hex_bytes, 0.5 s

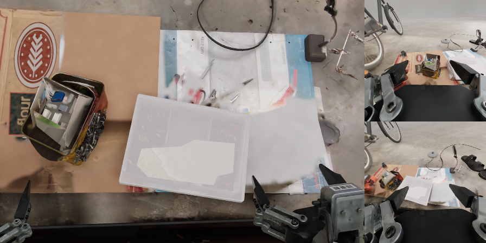R 192 569 127, -17 58 80, 98 4 18, 101. L -220 594 119, 11 31 94, 99 2 -13, 101. Camera 849, 7 94 33, 100 -8 0

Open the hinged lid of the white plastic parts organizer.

69D7E48A68688E859830B800800800800800800000
